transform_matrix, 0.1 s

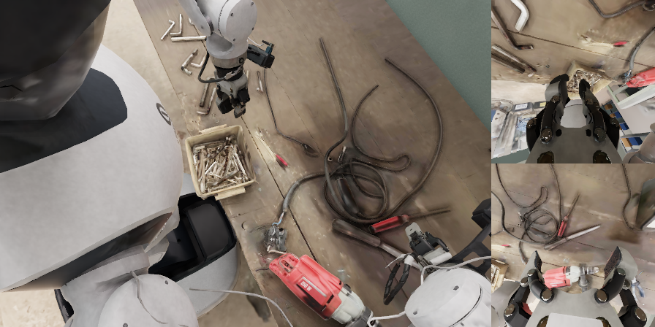R 460 -348 220, 55 14 -82, 26 -97 1, 120. L 282 113 99, -6 -28 -96, 35 -91 24, 18. Camera 145 -233 775, 14 30 -94, 91 -42 0
right matrix: 0.791 0.262 0.554 0.460 0.221 -0.965 0.142 -0.348 0.571 0.010 -0.821 0.220; gripper: 0.120
left matrix: 0.936 0.348 -0.060 0.282 0.319 -0.907 -0.275 0.113 -0.150 0.238 -0.960 0.099; gripper: 0.018

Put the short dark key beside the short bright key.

left matrix: 0.948 0.304 -0.097 0.265 0.275 -0.932 -0.236 0.080 -0.162 0.197 -0.967 0.097
